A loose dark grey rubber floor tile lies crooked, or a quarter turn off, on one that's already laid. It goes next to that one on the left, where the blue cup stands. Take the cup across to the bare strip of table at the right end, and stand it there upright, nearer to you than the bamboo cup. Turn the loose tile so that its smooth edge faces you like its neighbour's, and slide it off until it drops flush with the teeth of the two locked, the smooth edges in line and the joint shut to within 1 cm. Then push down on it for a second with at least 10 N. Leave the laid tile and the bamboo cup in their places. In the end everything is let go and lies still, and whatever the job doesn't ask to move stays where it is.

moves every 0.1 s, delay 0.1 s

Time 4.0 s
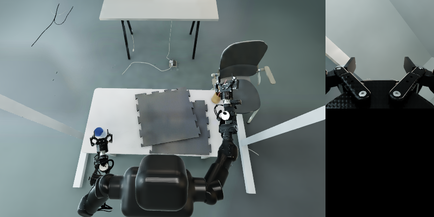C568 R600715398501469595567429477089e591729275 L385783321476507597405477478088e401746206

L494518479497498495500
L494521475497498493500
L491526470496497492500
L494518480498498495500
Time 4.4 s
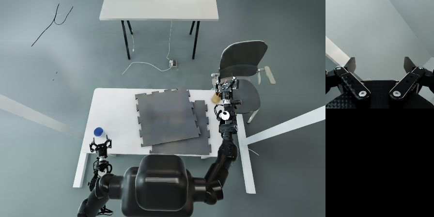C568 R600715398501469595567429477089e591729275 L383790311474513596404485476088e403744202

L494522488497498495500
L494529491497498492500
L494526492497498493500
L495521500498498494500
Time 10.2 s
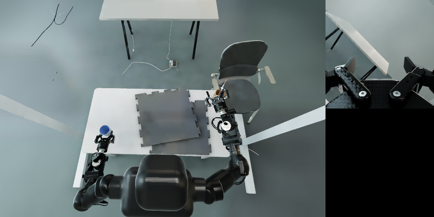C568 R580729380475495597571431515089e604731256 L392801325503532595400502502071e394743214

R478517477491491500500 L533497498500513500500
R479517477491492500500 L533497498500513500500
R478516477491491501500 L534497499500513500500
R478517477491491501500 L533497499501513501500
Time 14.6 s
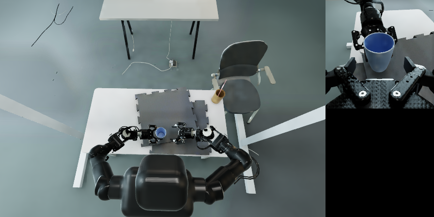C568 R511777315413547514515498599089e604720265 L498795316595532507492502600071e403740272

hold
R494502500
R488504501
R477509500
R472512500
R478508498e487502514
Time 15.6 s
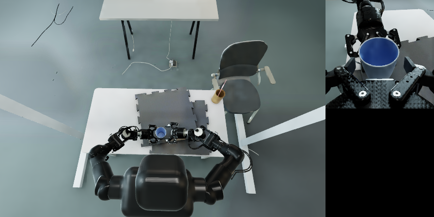C568 R498783316413547514515498599089e597724272 L498795316595532507492502600071e403740272

R490505499
R493504499
R494504499e494498507
R494504499e494497507
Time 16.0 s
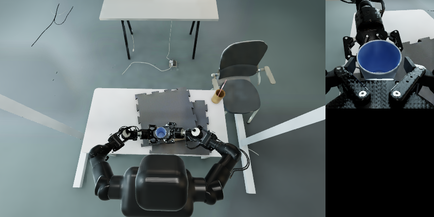C568 R495785316413547514515499599089e594726274 L498795316595532507492502600071e403740272

R492502500
R492503501
R494503500
R497501499500499500495
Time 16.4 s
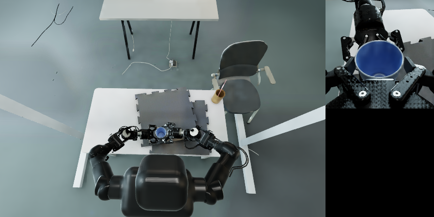C568 R493786317413547514515498599089e592725276 L498795316595532507492502600071e403740272

R499500499500499500495
R499500499500500500489
R499500499500500500489
R499500498500499500489
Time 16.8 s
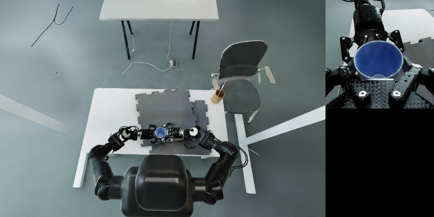C568 R492786317413547514515498599080e592726276 L498795316595532507492502600071e403740272

R500500499500500500489
R500501499500500500495
R500500499500500500495
R500500499500500500495
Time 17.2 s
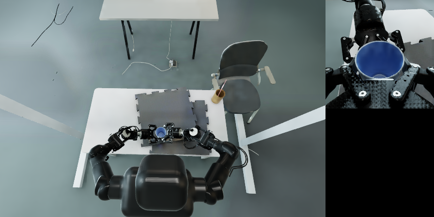C568 R492786317413547514515498599078e592726276 L498795316594532507492501600071e403740272

R500500499500500500505
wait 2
L500500500500500500517
L500500500500500500517
L500500500500500500512
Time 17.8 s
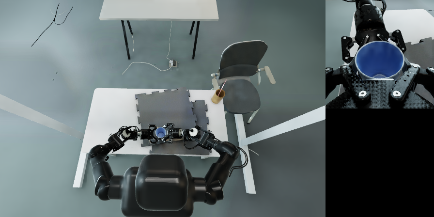C568 R492786317413547514515498599078e592726276 L498795316594532507492501600081e403740272

hold
hold
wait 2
R503500500 L496498500
R507500500 L492497500
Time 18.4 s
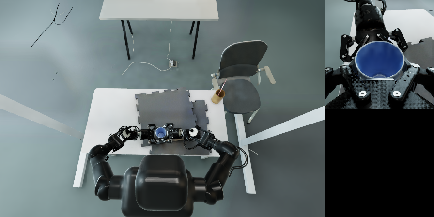C568 R492786317413547514515498599078e592725276 L498795316595532507492501600087e403739272

R516500499 L483495500
R523500499 L476494499500500501500e484482501
R531502501500504500500 L473497500499499505500e482476503
R536503503500508500500 L474499504500499509500
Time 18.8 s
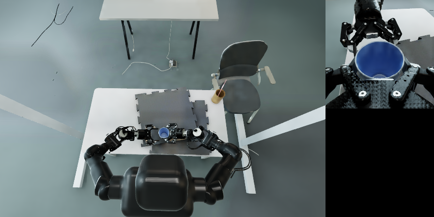C568 R499786316413547514515498599078e596724273 L492793315594533506493503600087e399736272

R531503502499507500500 L480498504500499507500
R531502504499508500500e515488488 L483502502499499508500
R533501506500511500500e516488486 L484506503499499511500
R537502507501512499500 L484506504499499512500e495477509
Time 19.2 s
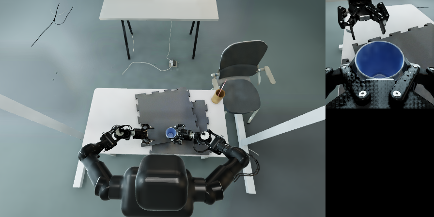C568 R512787317415547524527499596078e602721267 L485793316590544506491503600087e394729273

R524501503500507500500 L490503503499500508500e498481509
R524502504500508500500 L490501506500500508500
R531501506500510501500 L488504505499499511500
R538503506500512500500 L485506504499499513500
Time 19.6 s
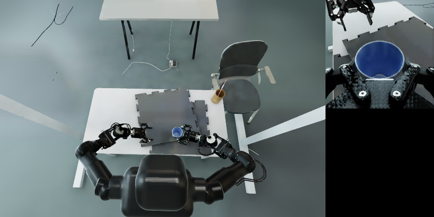C568 R524788319419547535539499592078e607718261 L481795317583556506490504599087e393723276

R526502505500509500500 L490502504500500508500
R525501504500508500500 L490503503500500508496e501485507
R530501506500510500500 L487507502499499511500e502483509
R537503507500512500500 L486503506500499512500
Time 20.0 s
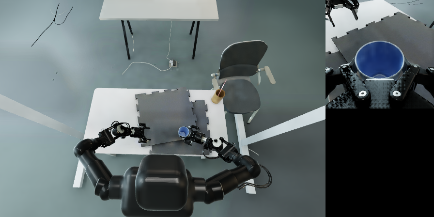C568 R536789321424547546551499586078e611715256 L476798317573568505489504599086e393718278

R525501505500508500500 L491501505500499508500
R527502505500509499500 L491503504499500508500
R533501507500511500500 L487506503498500511500
R537503506500512500500 L487505504499499512500
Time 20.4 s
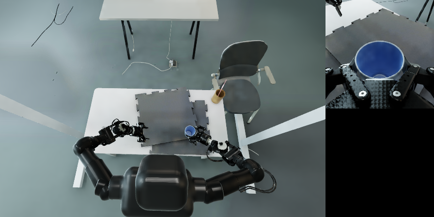C568 R548790323432547556563499578078e613713251 L472800318563578505488504599084e395714280

R526502505501508500500 L492503503500499508500
R526502505500508500500 L493503502499500508500e508490509
R532502507500511500500 L489506503498500511500e511488512
R538503507500512499500 L488504507500500512500
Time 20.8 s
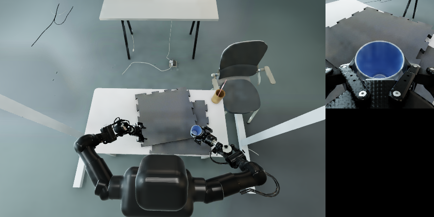C568 R560791325440547565573499568078e614712248 L467803319551586503486505599084e397711283

R526502504500508499500 L492502505500500508500
R526501505501508500500 L492504503499500508495
R532501507501511500500 L488506503499499511495
R538503506500512499500 L488506504499500512500e519486514
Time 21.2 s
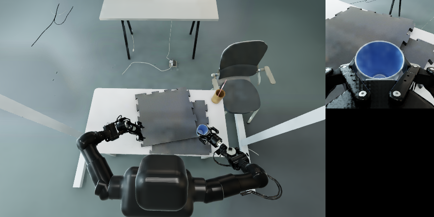C568 R572792327450547573582499557078e615711246 L463804320538593502485504599081e401708286

R525501504500508500500 L492503504499500508500e517484513
R526501504500508500500 L493500508501500509500
R532501506500510500500 L490503506500500511500
R538503507500512499500 L488506503498500512500
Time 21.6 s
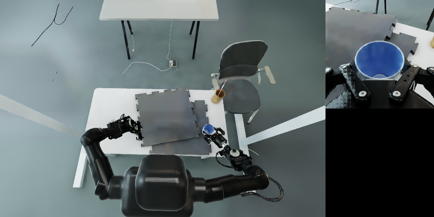C568 R585792328460547579589499545078e615711244 L459807321523597501483503599080e408704291

R525501504501508500500 L492504503499500508500e520490510
R525502504501508500500 L493505503499500508500e524489510
R531503506500511500500 L490505507500500512500
R535503506500512500500 L491506506500500512500
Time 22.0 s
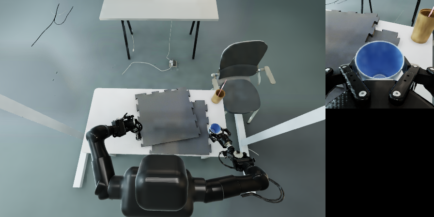C568 R597793330472547584595499532078e615711243 L454809322509600499482503598080e416702294

R523502504500507500500 L495505502499500507500
R521510503500507500500 L496509502499500508500e527498507
R525516505500510500500 L493512502499499510500e534501507
R523517504500510500500 L498510505500501509500
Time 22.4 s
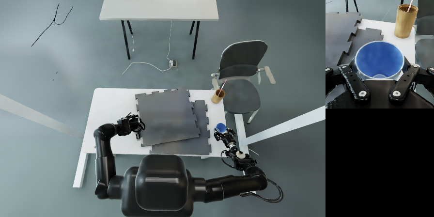C568 R609796332484547587598499519078e615714243 L451813322495600497480502598080e424702297

R514517503501508500500 L499508503500501506500
R508518501501505500500 L500507500499501504500
R504517501500504501500 L499505499e517499501
R504513501500504500500 L499504500500500502500e517497501
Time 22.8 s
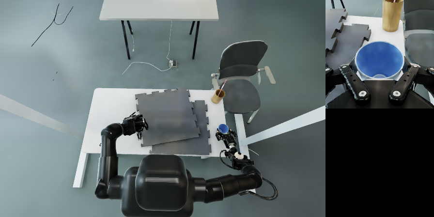C568 R615803332493547588600499509078e613720244 L450816323488599496481502598080e432704298

R503510501e497512497 L500501504
R502507501500502500500e497510497 L501501503
R502508499
R501508500500501500500 Le511496500
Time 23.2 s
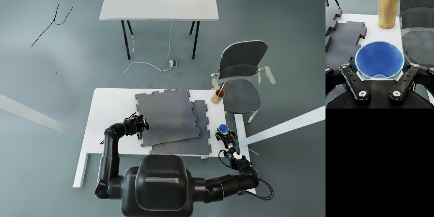C568 R616807332496547588600498505078e612724244 L450817323486599496481501598080e436704298

R501507501500502500500 Le512496500
R500507501 L501498504
R501504501
hold
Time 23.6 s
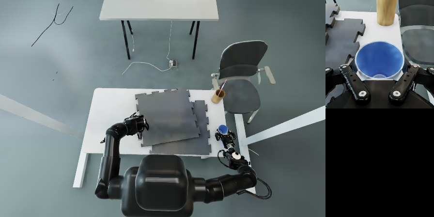C568 R617810332497548588600498504078e611726245 L451817323486599496482501598080e439703298

hold
hold
hold
hold
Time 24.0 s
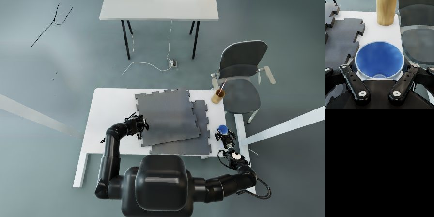C568 R617810332498547588600498504078e610727245 L450817323486599496481501598080e439703298

hold
hold
R500500500501500500514
R500500500501500500511
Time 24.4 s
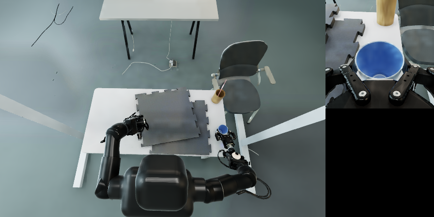C568 R617810333498547588600498503079e610727245 L450817323486599496481501598080e439702298

R500501499500500500508
hold
hold
hold
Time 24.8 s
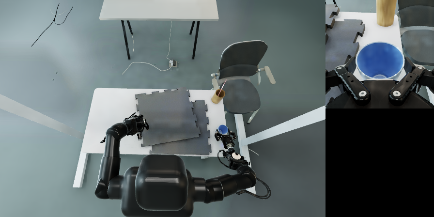C568 R617810333498547588600498503087e611727244 L450817323486599496481501598080e439702298

hold
R500494498
R500488496
R500477492
R500469488499499499500
R498469489497495496500
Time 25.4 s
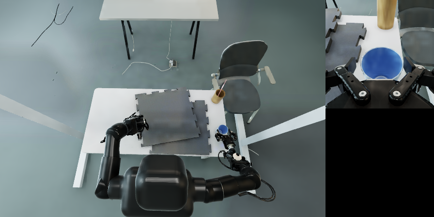C568 R616803331497546589600499503087e613721242 L450817323486599496481501598080e439702298

R496474491496493494500
R492483497495490492500
R489493500493487490500
R488497502493486490500
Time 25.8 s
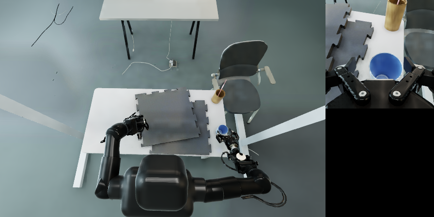C568 R613796327491554584598491516087e616709240 L450817323486599496481501598080e439702298

R487498503493485490500
R487498503493485490496
R487497504493486490500
R486498504493486490500
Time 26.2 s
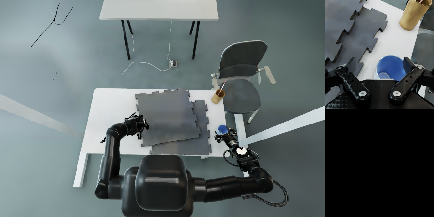C568 R607796328483565574590480539086e616705242 L450817323486599496481501598080e439702298

R485498504493485490500
R486498504493485490500
R485498505493486490500
R485499505493486490500
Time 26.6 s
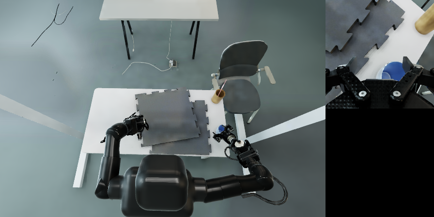C568 R602796328479577561576473560084e615703245 L450817323486599496481501598080e439702298

R484499504494485490500
R484499504494485490495
R484499504493485491495
R484499505493485491495
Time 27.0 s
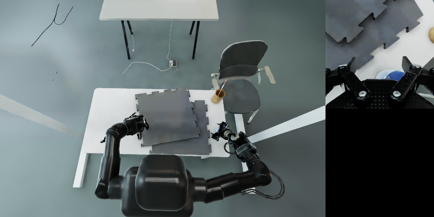C568 R596797328479586547556472578082e614703250 L450817323486599496481501598080e439702298

R485499506493485490500
R484502505493485490500
R484505506493485490500
R484512505493485490500
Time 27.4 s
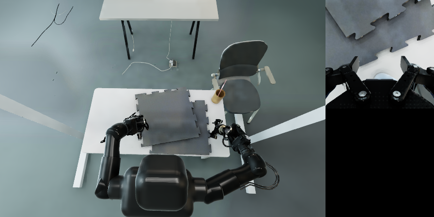C568 R591798329484594532534475591078e610704259 L450817323486599496481501598080e439702298

R484517505493485490500
R484523503492485490500e471496539
R483522507493484490500
R483520508495485491500
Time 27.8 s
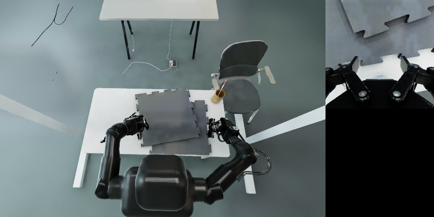C568 R586806329493598517511484598078e602704272 L450817323486599496481501598080e439702298

R485517506495488492500
R488515503495490494500e468501524
R493507505498494496500
R494505505499495497500
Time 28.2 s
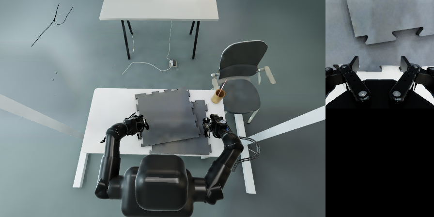C568 R582813331500600509494492599078e590705284 L450817323486599496481501598080e439702298

R496507503498495496500
R495507502498495496500
R494506502499495497500
R495506502498496498500
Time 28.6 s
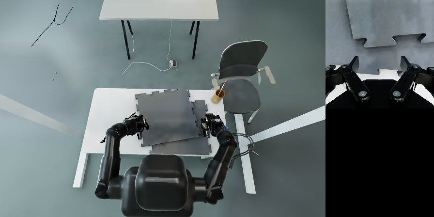C568 R580816331505600506488494599078e583706287 L450817323486599496481501598080e439702298

R498504500499497498500
R498502503500496497500
R497504502499496498500
R498504501499498498500
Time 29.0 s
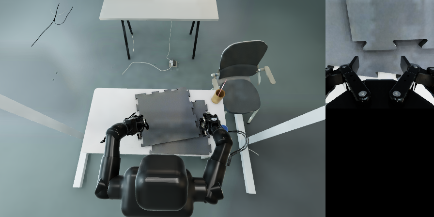C568 R579818332507600505483497599078e579707289 L450817323486599496481501598080e439702298

R499502500e490500504
R500501500e493499503
R500499503
R500499502
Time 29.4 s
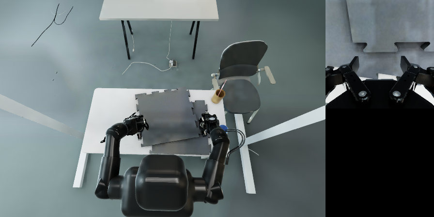C568 R579819331508600503483498598078e576708290 L450817323486599496481501598080e439703298

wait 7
L500504500
L500508500
R500506500 L501515498
R500510500 L501517498
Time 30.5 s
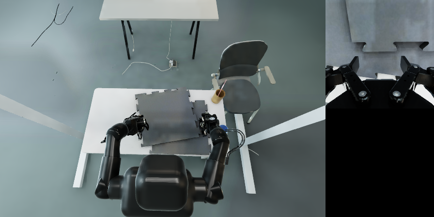C568 R579819332508600504482497598078e576708291 L451819324486599497481500598080e440704298

R499511497e490508502 L501515497
R497510498e489507502 L502509498
R497508500 L503506498
R496509499 L503504499
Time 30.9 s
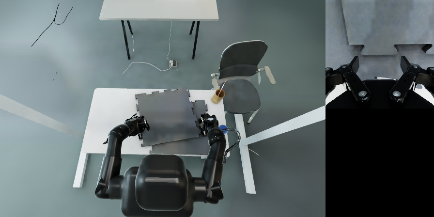C568 R578823332509600504482497598078e573711291 L451823324486599497481500598080e441709297

R497509497 L502504499e508503499
R497507497 L501503499e508502499
R496504498 L504501499
R494503498 L505500500
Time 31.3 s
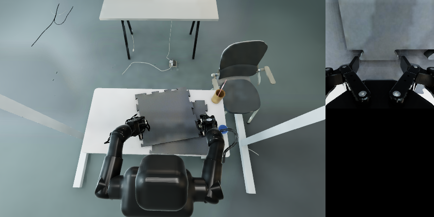C568 R577825332509600504482497598078e571713291 L452825324486599496481501598080e443710297

R496502498499500501460e493499502 L503501500500500501460
R497501498499500501460e494499502 L501501499500500500460
R500499501500499499460 L500501498499500500460
R499500500500500500460 L500501499499500500460
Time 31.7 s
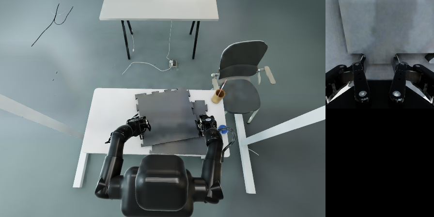C568 R576826331508600503482498598049e570713292 L453825324485599497481501598048e444710297

R500500500500500500460 L500500500500500500460
R500500500500500500460 L500500500500500500460
hold
hold
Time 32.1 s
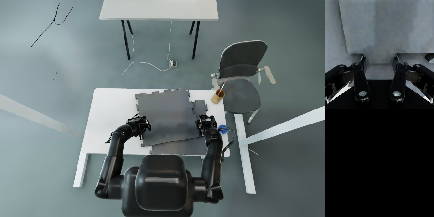C568 R576826331508600503482498598049e570713292 L453825324485599496481501598048e444710297

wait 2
R498499498 L498500498
R497499495 L497500497
R493498490499501503490 L493499494
R489498485499501504490 L490498490500501500490
R486498482499502505490 L486498487
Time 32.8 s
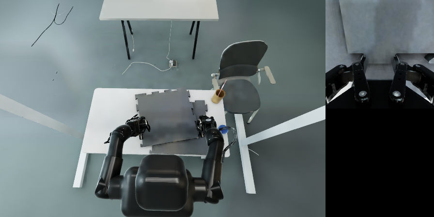C568 R575826329507600503483498598049e571711292 L452825323486599498482500598048e443709297

R484497482499502505490 L484498486499501500490
R483497484500502504490e498487502 L483498487
R481498485500502504490e496488502 L482498488499501500490
R480498487500501504490 L481499488
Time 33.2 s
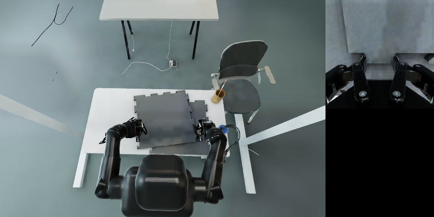C568 R569825321501600502485498599049e572706292 L446824319486599498485500599048e438706298

R479498487500501505490 L480499488499500501490
R479498487500502505490 L479498489499501501490
R478498487499502505490 L478498489
R476498489499502505490 L476499491499501501490
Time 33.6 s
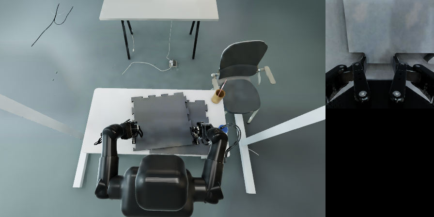C568 R561825315496600501487498599049e572703292 L438824315486599498487500599048e433703298

R476497491500502504490 L476499494
R475496495500502504490 L475499496499500501490
R474496498501502505490 L473500497499500501490
R473496500501502505490 L472501499
